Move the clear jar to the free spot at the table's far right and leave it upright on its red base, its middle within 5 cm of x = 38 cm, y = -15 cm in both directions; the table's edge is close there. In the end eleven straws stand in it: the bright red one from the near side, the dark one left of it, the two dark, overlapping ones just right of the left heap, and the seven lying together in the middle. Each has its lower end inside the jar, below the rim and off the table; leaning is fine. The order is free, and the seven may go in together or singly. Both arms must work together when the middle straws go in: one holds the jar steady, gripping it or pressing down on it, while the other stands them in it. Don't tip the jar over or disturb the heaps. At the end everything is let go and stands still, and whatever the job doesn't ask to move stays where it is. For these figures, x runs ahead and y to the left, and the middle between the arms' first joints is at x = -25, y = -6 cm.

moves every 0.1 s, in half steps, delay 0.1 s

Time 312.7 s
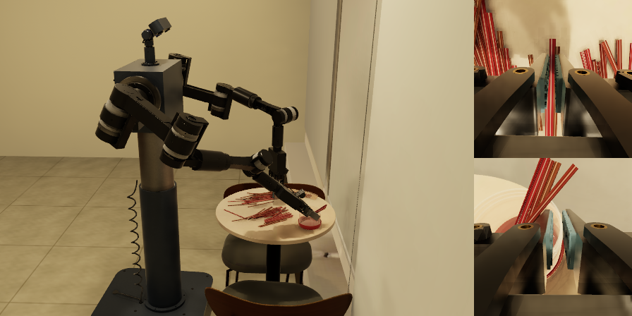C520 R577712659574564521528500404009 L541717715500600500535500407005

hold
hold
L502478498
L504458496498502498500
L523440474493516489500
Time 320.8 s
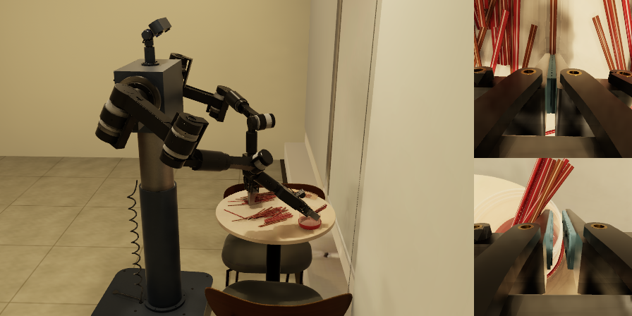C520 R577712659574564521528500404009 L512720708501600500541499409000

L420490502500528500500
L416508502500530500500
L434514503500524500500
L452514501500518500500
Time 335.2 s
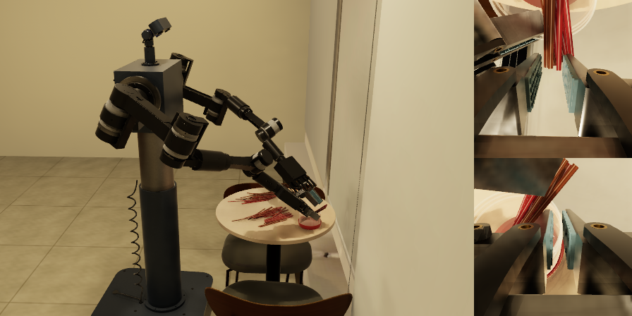C520 R577712659574564521528500404011 L576699664560559447566501576021

R500500500500500500508 L470454541500500500508
L459446556500500500508
R494486499 L457450571502500498519
R490470497 L453454577500498498515
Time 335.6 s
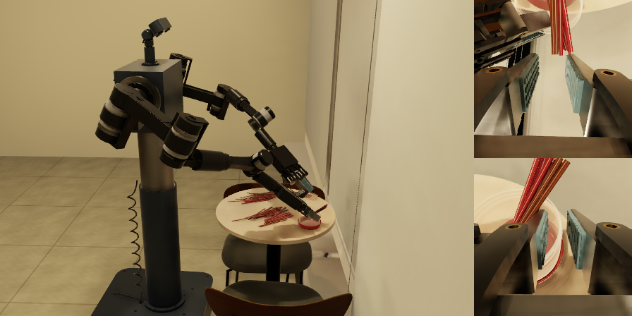C520 R575712659574564521528500404018 L567688675560559446566501575031

R485452495 L451458577500498500522
R479442492 L453460577502500500515
R468430485500500500514 L464468562500500500516
R462422480500500500514 L475476547500500500509
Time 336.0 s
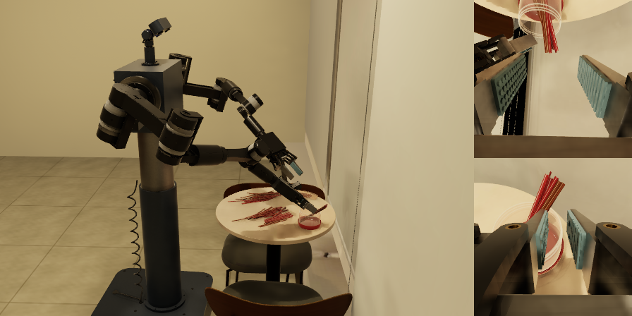C520 R570699658573564521528500404022 L558680689561559447566500575054

R456424462500502500528 L488488525500498500506
R446430447500502500520 L499496508
R457446450500500500523
R468460457500500500513
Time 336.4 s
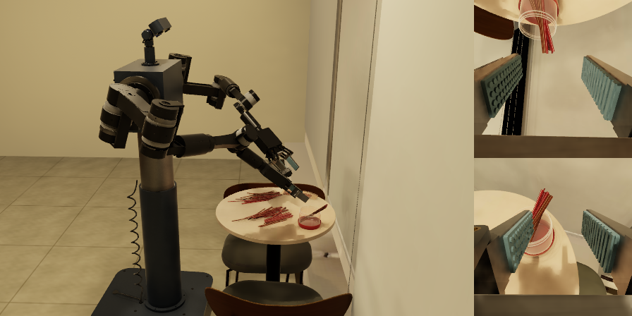C520 R560685649573565521528500404052 L556678693561559447565501576058

R483480476500502500509
R497496492
hold
hold
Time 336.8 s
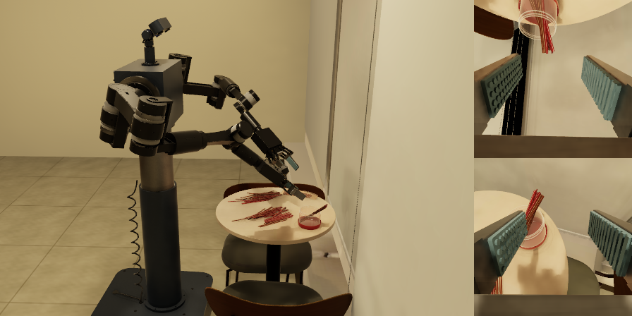C520 R558682646573565521527500404059 L556678693561559447565501576058

hold
hold
hold
hold
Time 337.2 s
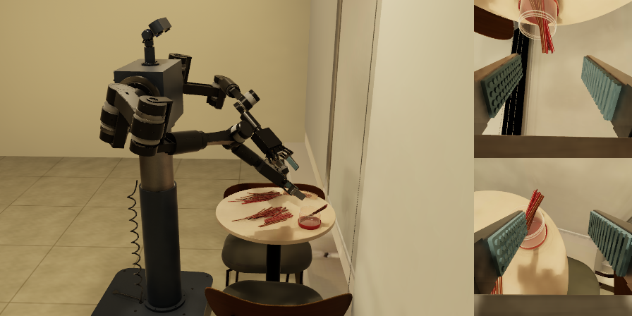C520 R558682646573565521527500404059 L556678693561559447565501576058

hold
hold
hold
hold
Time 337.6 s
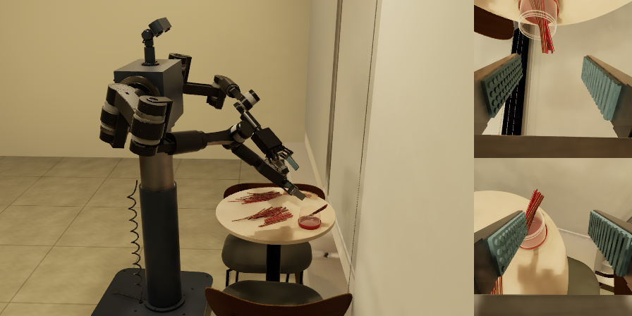C520 R558682646573565521527500404059 L556678693561559447565501576058

hold
hold
hold
hold
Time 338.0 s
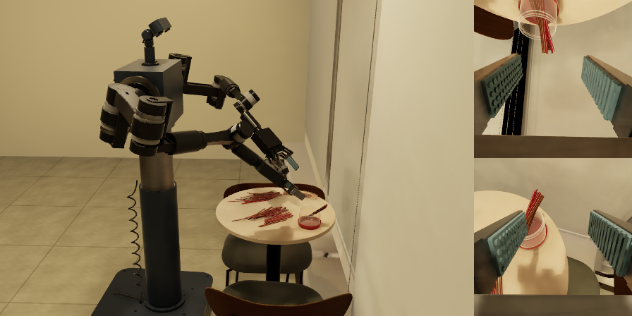C520 R558682646573565521527500404059 L556678693561559447565501576058

done
